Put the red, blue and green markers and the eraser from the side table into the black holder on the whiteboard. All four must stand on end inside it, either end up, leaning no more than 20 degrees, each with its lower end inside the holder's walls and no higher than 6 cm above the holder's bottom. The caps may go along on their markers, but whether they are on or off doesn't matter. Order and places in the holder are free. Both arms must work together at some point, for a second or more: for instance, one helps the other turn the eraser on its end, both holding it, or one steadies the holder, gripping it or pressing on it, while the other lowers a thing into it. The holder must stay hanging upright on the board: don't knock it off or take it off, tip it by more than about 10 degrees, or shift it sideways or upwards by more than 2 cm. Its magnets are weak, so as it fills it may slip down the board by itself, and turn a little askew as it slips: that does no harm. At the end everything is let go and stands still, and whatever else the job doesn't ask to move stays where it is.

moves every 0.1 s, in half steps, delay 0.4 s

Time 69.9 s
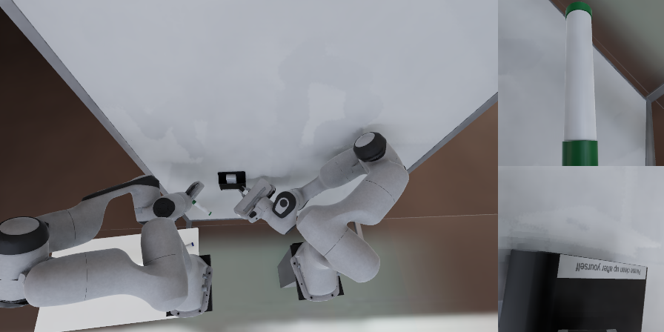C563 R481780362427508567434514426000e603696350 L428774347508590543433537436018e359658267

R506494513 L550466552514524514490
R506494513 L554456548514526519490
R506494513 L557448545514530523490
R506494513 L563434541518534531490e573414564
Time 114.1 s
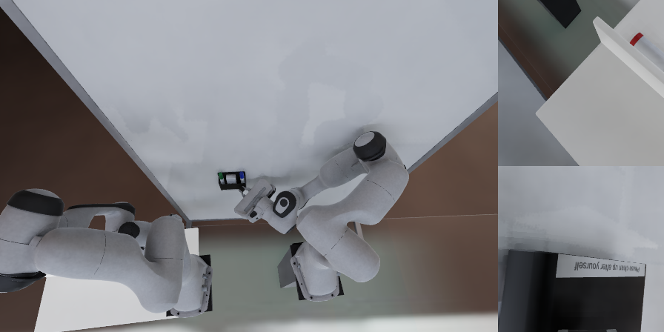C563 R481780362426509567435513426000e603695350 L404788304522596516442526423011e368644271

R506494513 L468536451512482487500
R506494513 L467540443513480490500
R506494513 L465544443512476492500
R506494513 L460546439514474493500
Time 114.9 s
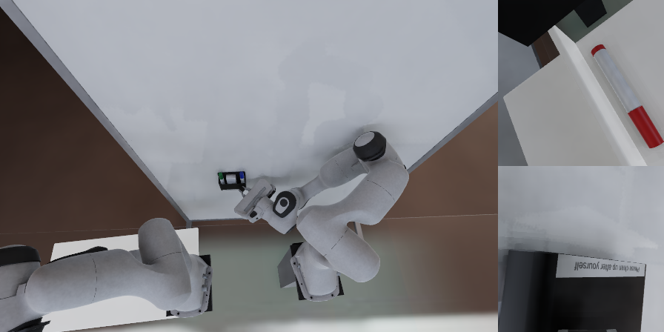C563 R481780362426509567435513426000e603695350 L393793285527592530468537413011e367654242

R506494513 L478536463510490497500
R506494513 L483532472509494499500e503538467
R506494513 L488530476507496499500
R506494513 L490528481506496500500
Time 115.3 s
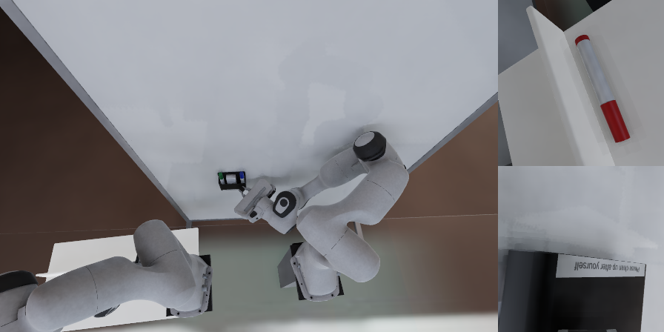C563 R481780362426509567435513426000e603695350 L389796278524590537478542412011e369659231

R506494513 L490526483504496500500
R506494513 L486524486506496500500
R506494513 L486524486506496500500
R506494513 L487524484506494500500
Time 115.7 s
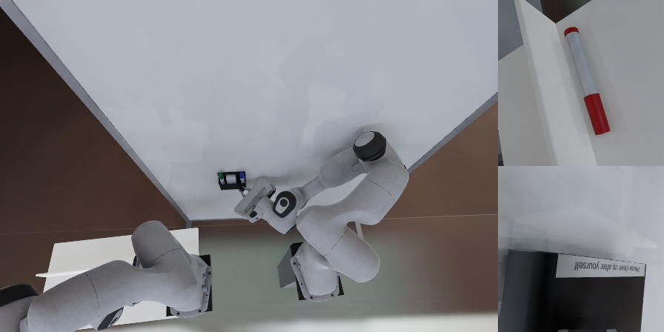C563 R481780362426509567435513426000e603695350 L387798273523589540483544412011e371662226

R506494513 L490524487504496500500e496526488
R506494513 L493522491e494524493
R506494513 L498522495
R506494513 L499520497
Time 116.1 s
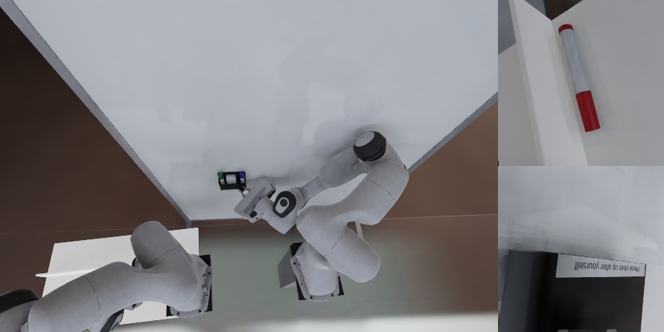C563 R481780362426509567435513426000e603695350 L385799271522588542485546412011e372663224

R506494513 L497518503
R506494513 L497518503
R506494513 L497516501
R506494513 L500514500
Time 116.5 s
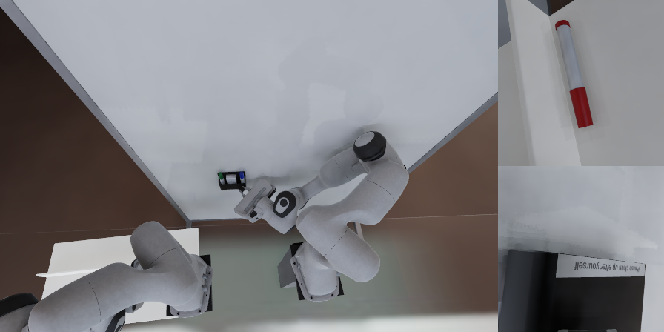C563 R481780362426509567435513426000e603695350 L385800269521588543487546412011e373664223

R506494513 L500508500
R506494513
R506494513
R506494513 L497496501
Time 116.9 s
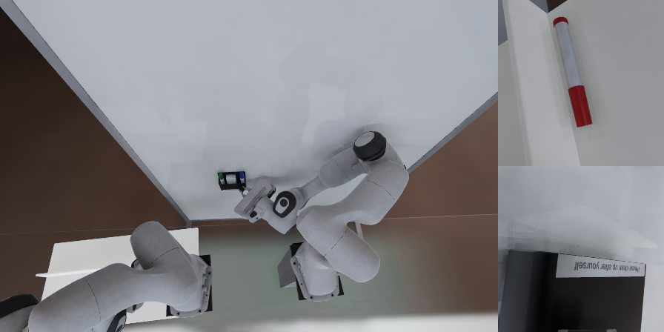C563 R481780362426509567435513426000e603695350 L385801270521587544487547413011e372666222

R506494513 L498496499
R506494513 L499496497
R506494513 L499496497
R506494513 L499496497
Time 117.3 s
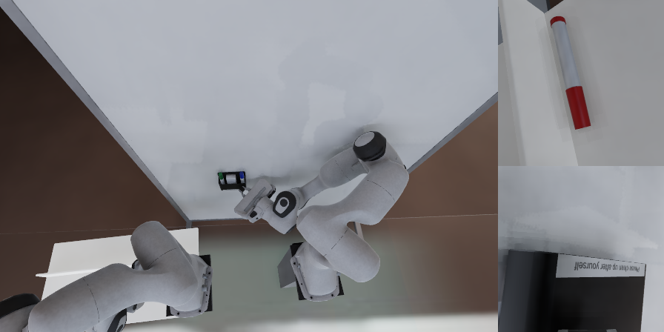C563 R481780362426509567435513426000e603695350 L385802270522587544486547413011e371667223

R506494513 L499496497
R506494513 L499496497
R506494513 L499496497
R506494513 L499496497
R506494513 L499496497
R506494513 L499496497
R506494513 L500496500
R506494513
R506494513 L504498501
R506494513 L504498501
R506494513 L504498501
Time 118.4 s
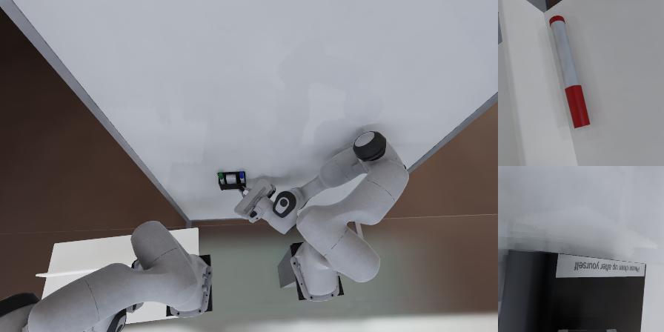C563 R481780362426509567435513426000e603695350 L384802270522587544486547413011e371667223

R506494513 L504498501
R506494513 L504498501
R506494513 L504498501
R506494513
R506494513
R506494513
R506494513
R506494513
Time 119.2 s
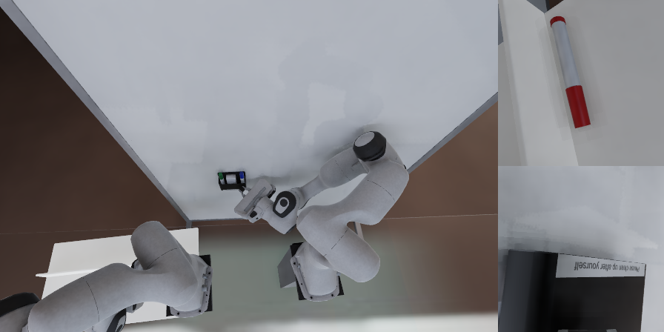C563 R481780362426509567435513426000e603695350 L385802270522587544486547413011e371667223

R506494513
R506494513
R506494513
R506494513
R506494513
R506494513 L512516507
R506494513 L524532514
R506494513 L537550521
R506494513 L544560531
R506494513 L539556531506502500500
R506494513 L535556531508504501500
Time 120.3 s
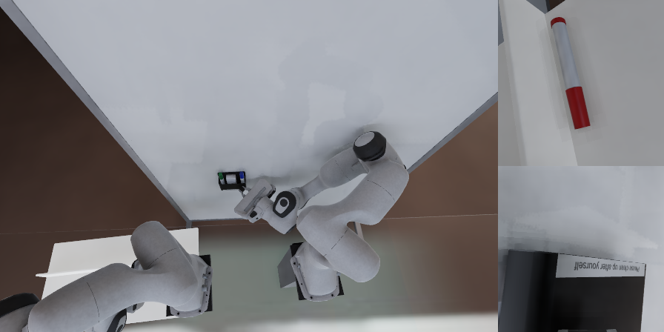C563 R481780362426509567435513426000e603695350 L385802270521588543487546412011e372667222

R506494513 L527552528507504503500
R506494513 L521550523507504503500
R506494513 L511542520507504503500
R506494513 L508538518507506503500
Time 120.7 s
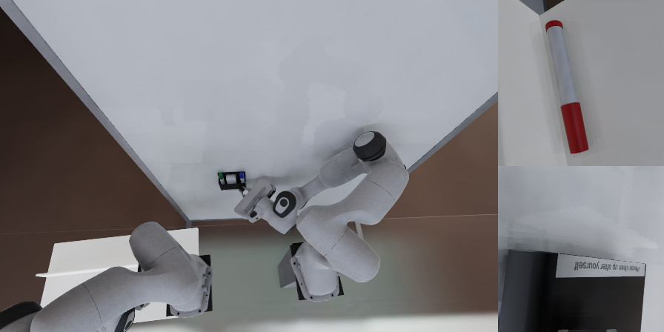C563 R481780362426509567435513426000e603695350 L391808272521588542489544411011e373672218

R506494513 L502538516505506504500
R506494513 L500540515505506504500
R506494513 L500540517505506504500
R506494513 L498536514507506505500
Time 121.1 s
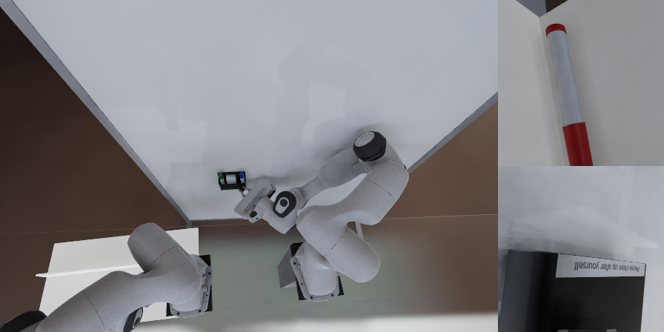C563 R481780362426509567435513426000e603695350 L394812274521588542490545411011e375677214

R506494513 L498536514507506505500e510548480
R506494513 L498538514507506503500
R506494513 L499534513507504503500
R506494513 L500530511506502502500
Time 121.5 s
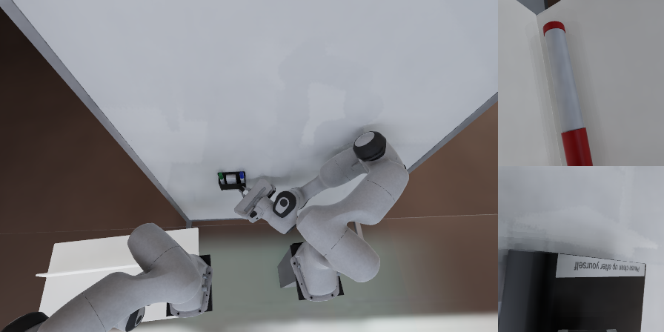C563 R481780362426509567435513426000e603695350 L395814275521588542489544411011e375679213

R506494513 L498528510
R506494513 L496526509
R506494513 L496524509
R506494513 L496524509506504502500
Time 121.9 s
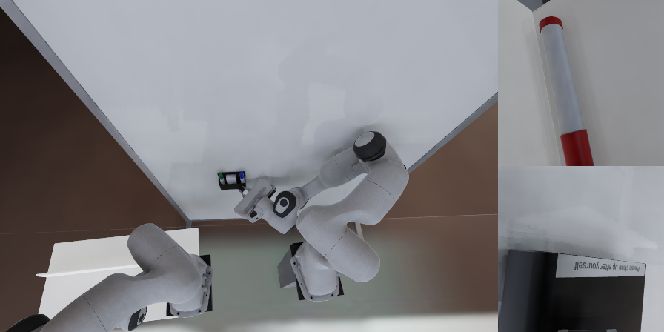C563 R481780362426509567435513426000e603695350 L395815276521588542488545412011e375681212

R506494513 L496522509
R506494513 L499518508
R506494513 L498510506
R506494513 L499502504
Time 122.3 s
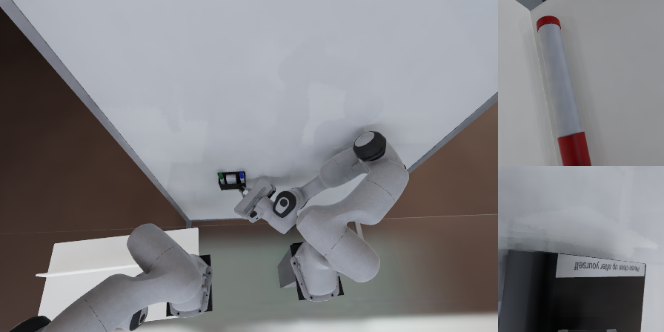C563 R481780362426509567435513426000e603695350 L395816276521588542487545412011e376682212

R506494513
R506494513
R506494513
R506494513 L493502497
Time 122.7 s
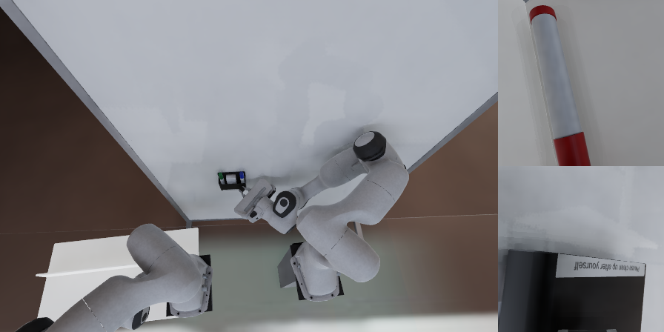C563 R481780362426509567435513426000e603695350 L395818278521587544486547413011e376685211

R506494513 L486502497
R506494513 L476502495
R506494513 L468502494
R506494513 L456502491
R506494513 L451502489
R506494513 L461502474492504499500
